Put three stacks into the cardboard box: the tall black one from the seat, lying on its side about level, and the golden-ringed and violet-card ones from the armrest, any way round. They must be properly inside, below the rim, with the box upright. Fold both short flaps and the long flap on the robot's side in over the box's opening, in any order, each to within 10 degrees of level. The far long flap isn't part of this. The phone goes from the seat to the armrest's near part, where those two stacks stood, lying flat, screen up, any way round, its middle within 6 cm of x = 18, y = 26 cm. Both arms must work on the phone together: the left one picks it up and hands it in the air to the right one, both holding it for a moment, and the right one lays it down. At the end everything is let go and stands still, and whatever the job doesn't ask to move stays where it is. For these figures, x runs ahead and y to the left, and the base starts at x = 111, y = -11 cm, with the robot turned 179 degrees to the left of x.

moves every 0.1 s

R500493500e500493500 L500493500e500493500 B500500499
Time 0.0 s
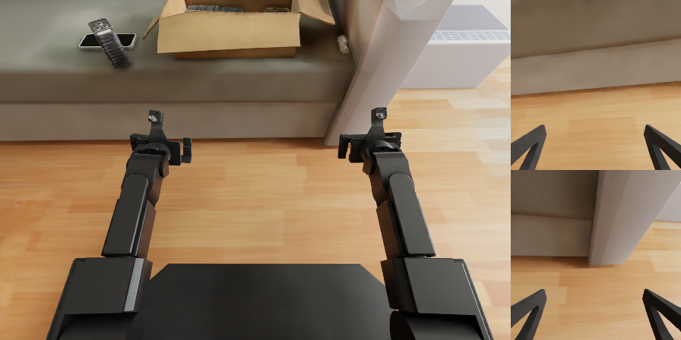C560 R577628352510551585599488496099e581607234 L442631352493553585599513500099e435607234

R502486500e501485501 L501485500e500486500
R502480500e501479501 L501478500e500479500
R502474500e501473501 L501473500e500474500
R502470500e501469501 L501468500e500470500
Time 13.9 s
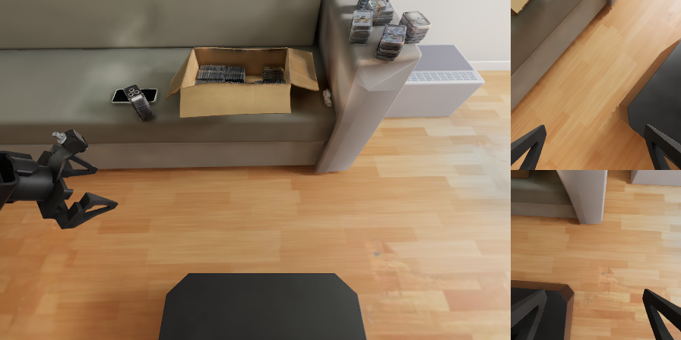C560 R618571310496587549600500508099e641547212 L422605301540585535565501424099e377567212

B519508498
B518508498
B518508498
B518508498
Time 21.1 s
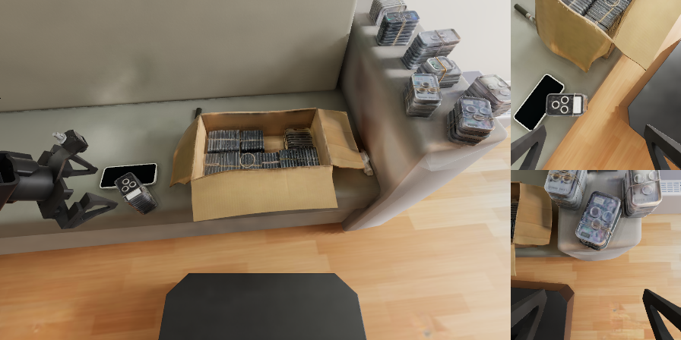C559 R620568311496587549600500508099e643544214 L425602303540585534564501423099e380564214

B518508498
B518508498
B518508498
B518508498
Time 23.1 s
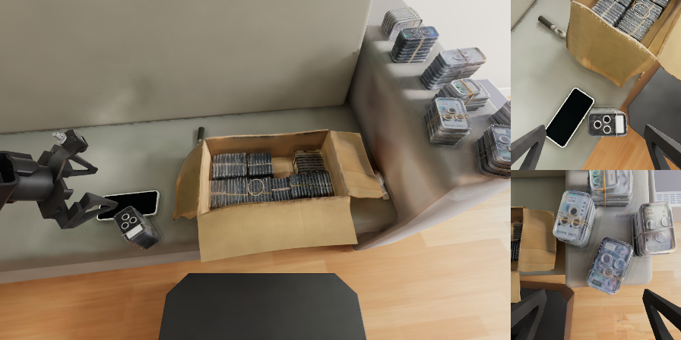C560 R618572307496587549600500508099e640547210 L423606299540585534564501423099e377567211

B519508498
B514507498
B509505499
B505503499
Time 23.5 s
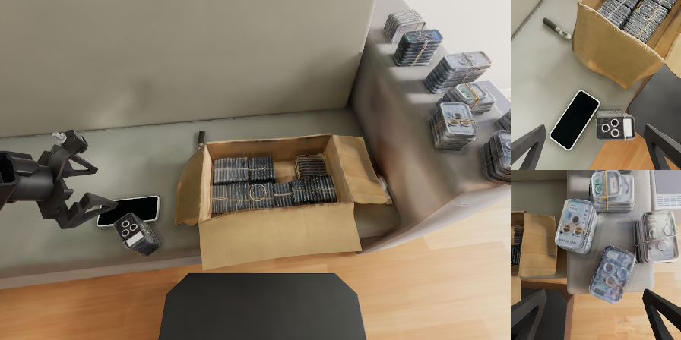C561 R615568311495587549600500509099e639543214 L420602302540585535565501424099e376563213

hold
hold
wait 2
R497502507499502500500 L497511492503500496500
R495506514497503500500 L494523484506500492500
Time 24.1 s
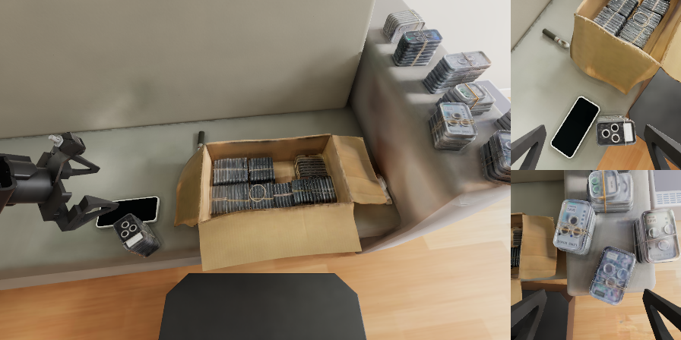C560 R620573310497588548600501505099e644545213 L427607300545581537561503421099e381568210

R494505515497501499500e510465523 L488530480503496492500
R496504516497503499493e510462525 L488532481503495491500
R500508514494504497493 L486530482506497491500
R497505517497503501500 L487529483504496491500
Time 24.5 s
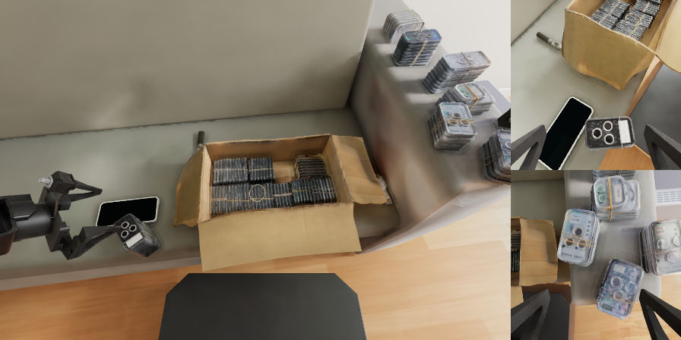C560 R617574316499590544600499503092e647536223 L424617292555571544561503421099e389575199

R497510517496504501500 L486530482503495491500
R498511519496506501500e496509527 L487530482505496490500
R495508519497504502500e497504525 L487529482504495491500
R498509517496504500494 L487530482504495490500
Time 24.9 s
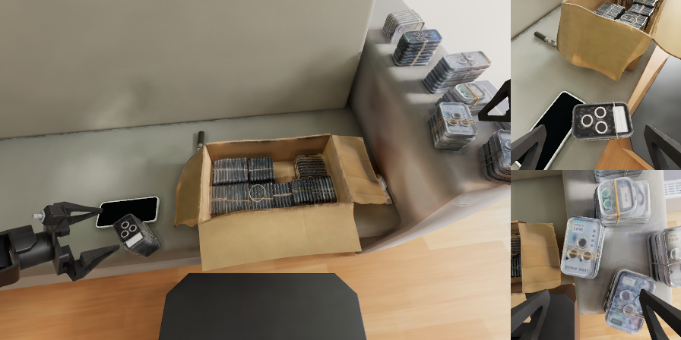C560 R615577322501592539600499499091e646539233 L421628285562560550561503421099e398582192

R499509519496505500494 L488528481505496490500e506499489
R494510519497504502500e494506525 L489526484504495490500e493489492
R496509520497505501500e495500525 L495520481498501497500
R498507517496505500500 L495509492497499499500
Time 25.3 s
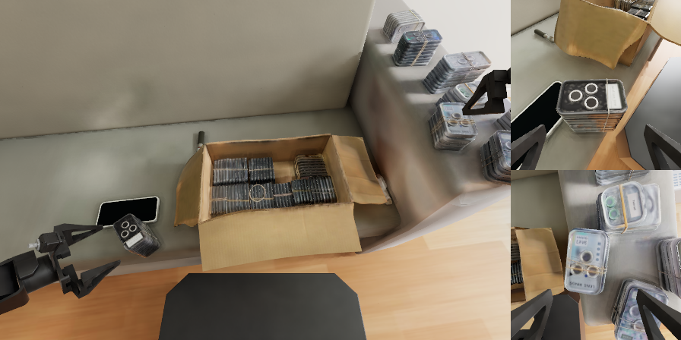C560 R612580328503594534600499493087e644541241 L418636280566551555564500423099e399582189

R499506518497505501500 L497501499
R496508512497502501500 L498500500
R500504512499502500493e499489514 L498500500e492492501
R501503511499503500493e500484513 L498500500e491491501
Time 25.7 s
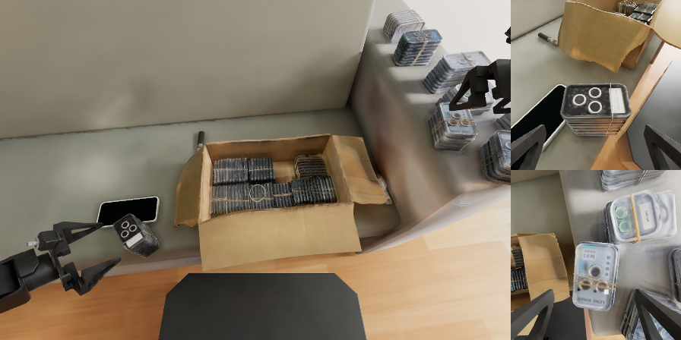C560 R609583332501595531600501492081e642542248 L418636281566550556564501423099e399581189

R504501508498503499500 L497503495
R505503508498503499500 L498503496
R502503510498503499500 L499502497
R500503512499503500500e497491514 L498502497
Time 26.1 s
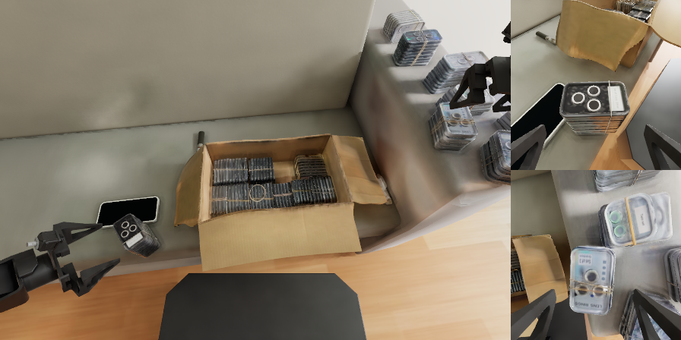C560 R610584334503596529599500489079e642540251 L418636281566550555564501423099e397580190

R498503511e498488513 L498502497
R503500505 L498502497
R506500503 L498502497
R505500502 L498502497
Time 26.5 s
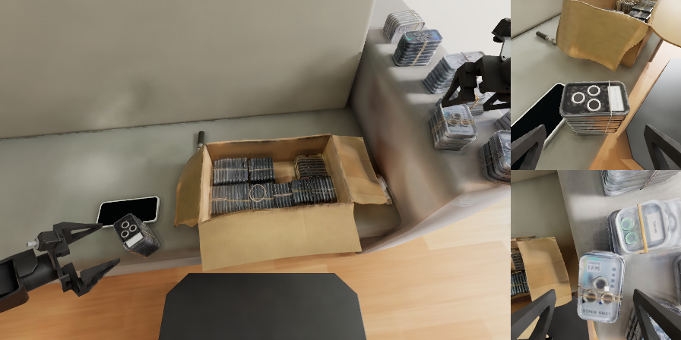C560 R608585336503596528599501489079e641538253 L418636281566550555564501423099e397580190

R505499502 L498502497
R504498502 L498502497
R504498502 L499501498
R504498502
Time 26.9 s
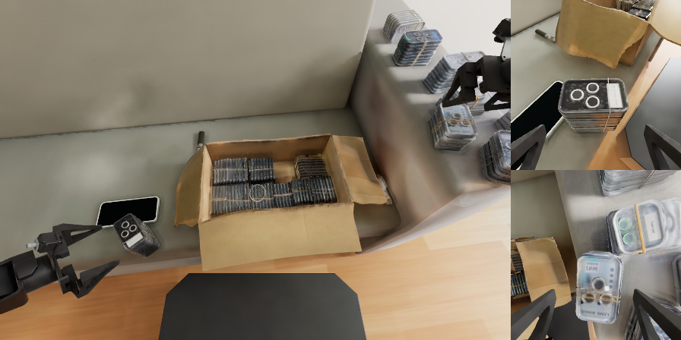C560 R609585336503596528599500488079e641538254 L418636280566551555564500423099e397580189

R503499502
R503499502
R503499502
R503499502
R503499502
R501498501
hold
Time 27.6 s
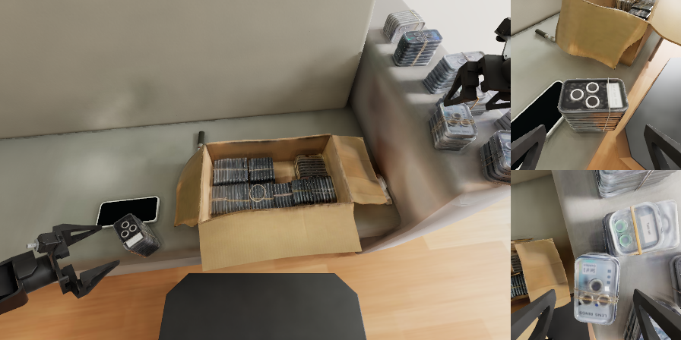C560 R609584336503596528599500488079e641538254 L418636280566551555564500423099e397580190

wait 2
L505511506500499500500
L510522511500497500500
L515523515
L520519516
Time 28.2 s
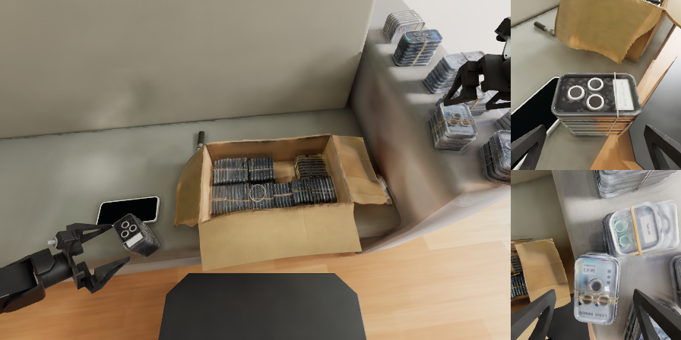C560 R609584336503596528599500487079e641538254 L421644283564552556566500425099e399583193

L519518516
L518517516
L516513513
L513510510
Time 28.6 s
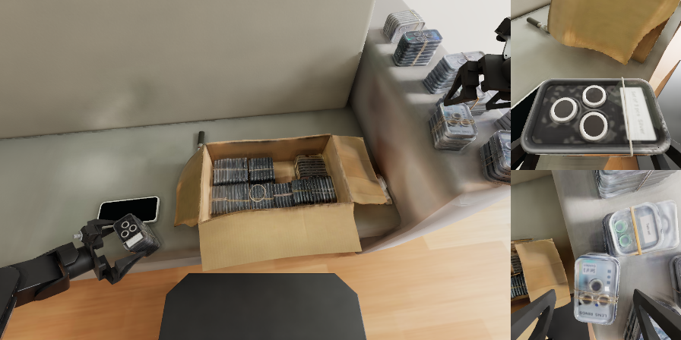C560 R609584336503596528599500487079e641538254 L426650287565552556566500425099e402588197

L507505507501500499460
L505501505501500499460
L504500504501500500460
L504500504501500500460
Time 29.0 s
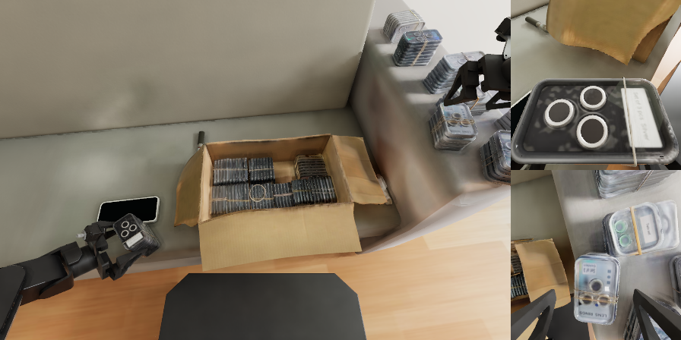C560 R609584336503596528599500487079e641538254 L426651288565551556566500425084e402588198

L504500504501500500460
L504500504
L504500504
L504500504
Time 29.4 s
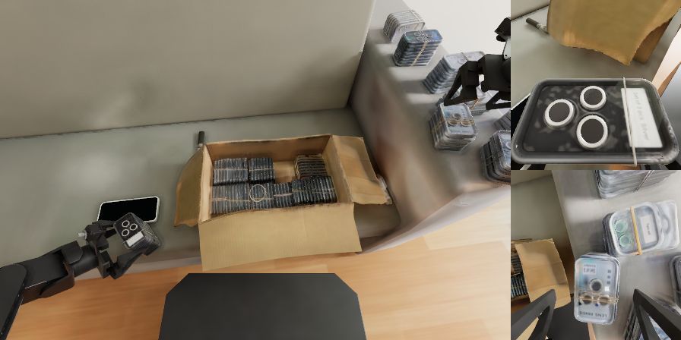C560 R609584336503596528599500487079e641538254 L427651289565551557566501425084e403589198

L503500502
L502500500
L501486499498501504490
L500473499496503508490
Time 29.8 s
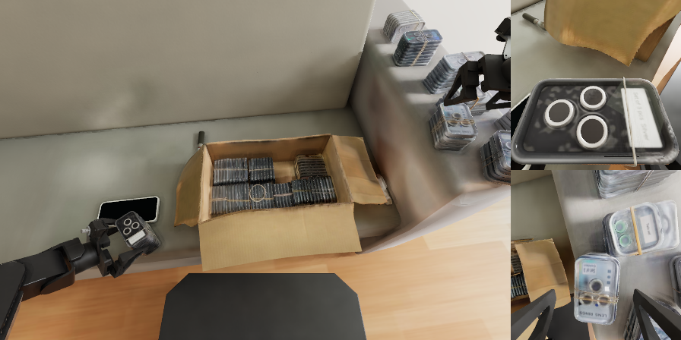C560 R609584336503596528599500487079e641538254 L427650288562557553565500424084e403589198

L502465502497504511490
L507461508499505512490
L513461513500506513490
L515464514499507514490e492497510
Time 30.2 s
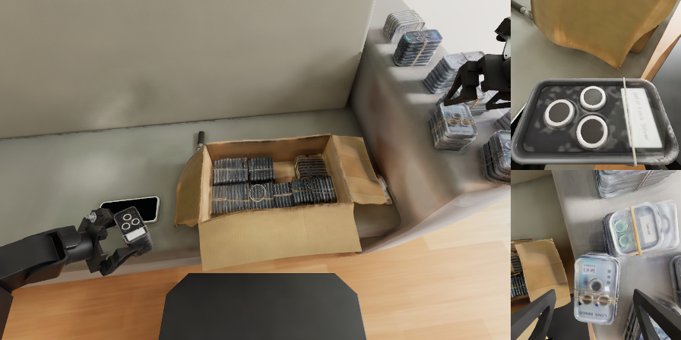C560 R609584336503596528599500487079e641538254 L429640289552573543561504421084e404589197

L517463517499508514490e485494516
L518466512497510516490
L514464514498509516490
L516464513498510516490
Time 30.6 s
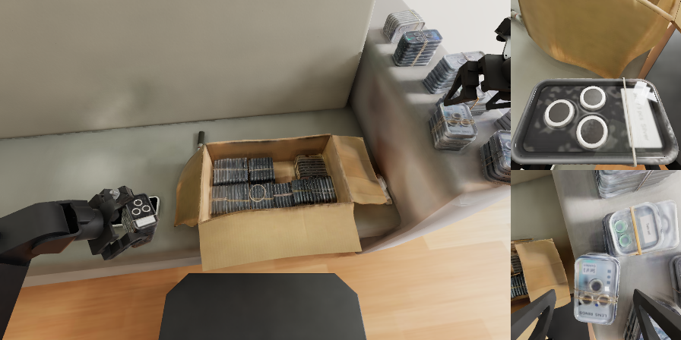C560 R609584336503596528599500487079e641538254 L434631292537587531552508415084e399588205

L516466512498510516490
L518466511498509515490
L521470513497509515490
L525473516497510515490e481483557
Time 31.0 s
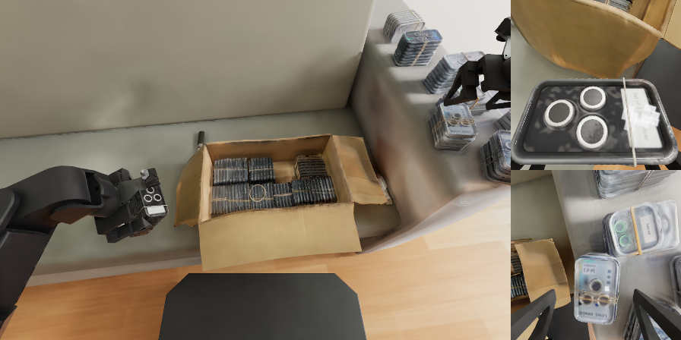C560 R609584336503596528599500487079e641538254 L441622297518596520543511410084e393585222

L530480520498509513490e480476567
L527486518497510514490
L522492513498508510490
L520494513497507510490e491458566
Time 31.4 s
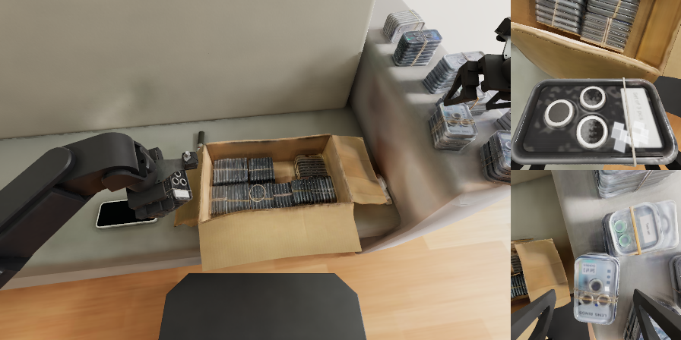C560 R609584336503596528599500487079e641538254 L453618304504599514534512407084e389574249

L522497514495505512490e499448579
L518494518497507512490
L518497518497506512490
L525502516494505512490
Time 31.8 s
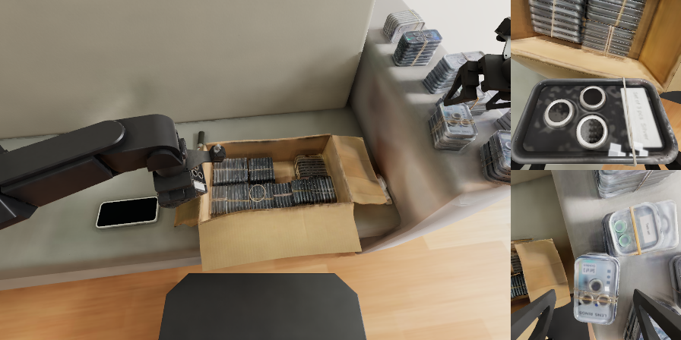C560 R609584336503596528599500488079e641538254 L461618310488599508526511404084e394557277

L527498517496507510490
L525496521497505510490
L524500519495504512490e551460552
L524498522498504511490e550465544
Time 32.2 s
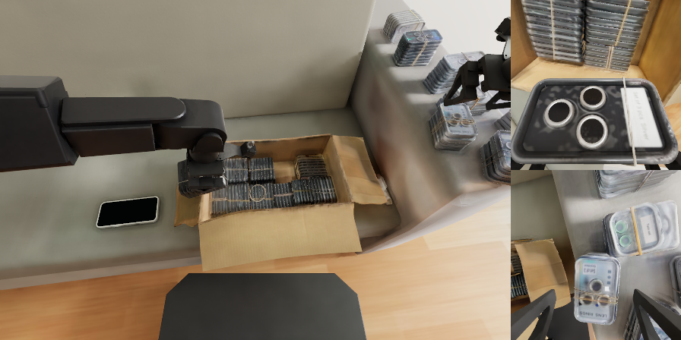C560 R609584336503596528599500487079e641538254 L472617316473596503518507402084e412543299

L523498520498504511490
L519502514496503510490
L519503514497503509490
L513499512498502506490e535479516
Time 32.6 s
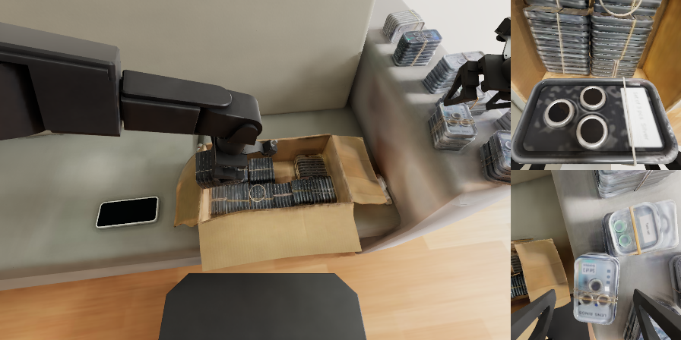C560 R609584336503596528599500487079e641538254 L480618321461592499512504401084e430536309

L509501509499501506490e531482512
L507502507499502506490
L510504503498502504490
L508503502498500503490e525489506
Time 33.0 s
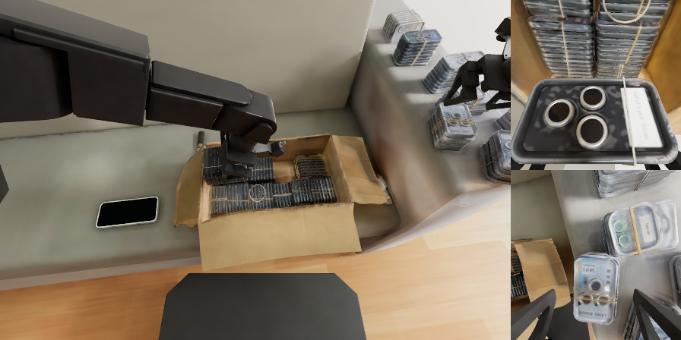C560 R609584336503596528599500487079e641538254 L484620322455589498510502401084e440533313

L506504501497500503490e527485506
L505499506500503505490
L507499505500501503490
L506502502499501503490
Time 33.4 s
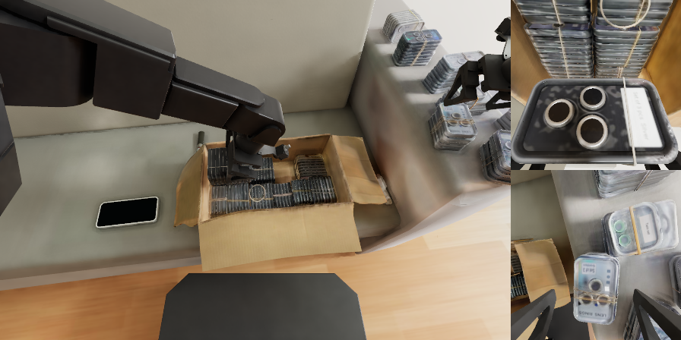C560 R609584336503596528599500487079e641538254 L486621323450587498507502400084e448530314

L505502500e515494502
L503501499e511493501
L500497502
L501496503
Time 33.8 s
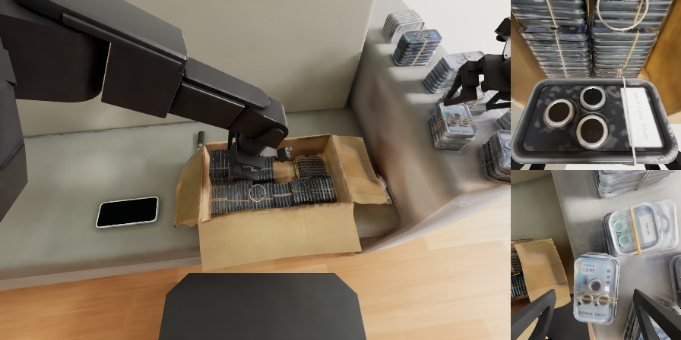C560 R609584336503596528599500487079e641538254 L486622323449586497507501400084e452529314

L502497501
L502497501
L501497501
L501497501
R501509503499503500500 L500509500
R502518506499505500500 L499520500
R502523507499504499500 L498529498
